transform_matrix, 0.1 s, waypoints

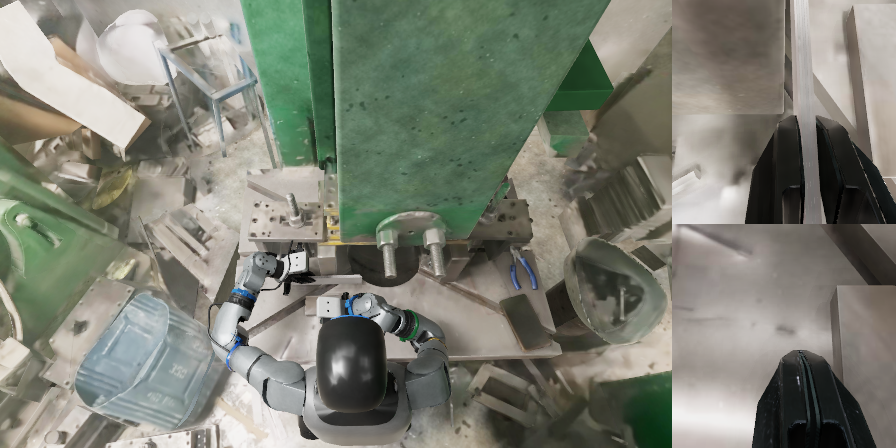R 184 72 30, -1 71 -70, 100 -1 -2, 0. L 298 99 46, -1 -76 -65, -100 0 1, 7. Camera -84 21 1053, 48 1 -88, -3 -100 -2
right matrix: 0.017 1.000 -0.008 0.184 0.704 -0.006 0.710 0.072 0.710 -0.018 -0.704 0.030; gripper: 0.000
left matrix: 0.006 -1.000 -0.009 0.298 -0.647 0.003 -0.762 0.099 0.762 0.010 -0.647 0.046; gripper: 0.007

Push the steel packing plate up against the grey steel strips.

right matrix: 0.020 1.000 0.012 0.187 0.709 -0.023 0.705 0.071 0.705 -0.006 -0.709 0.024
left matrix: 0.016 -1.000 -0.017 0.302 -0.647 0.003 -0.763 0.100 0.763 0.023 -0.646 0.043; gripper: 0.000
